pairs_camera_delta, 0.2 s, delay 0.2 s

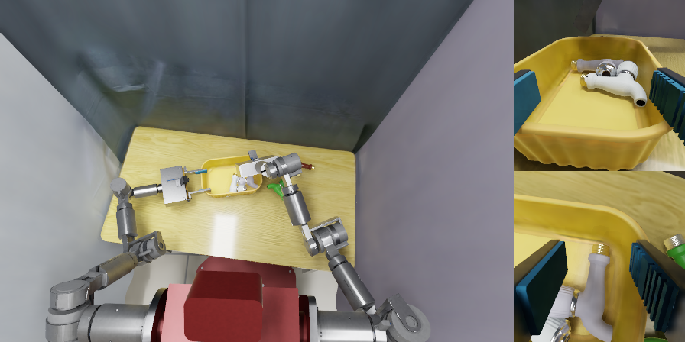R -25 -30 1130, -22 -10 97, 95 -23 19, 42. L -201 37 1124, 96 -17 22, 25 89 -38, 74. Camera 1124, 1 -39 -92

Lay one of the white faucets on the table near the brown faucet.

R: position x=-6 y=+8 z=+2 rotation rx=-3.0 ry=+4.7 rz=+5.7 grip=+1 | L: position x=-2 y=+3 z=+4 rotation rx=+0.2 ry=-1.9 rz=+1.1
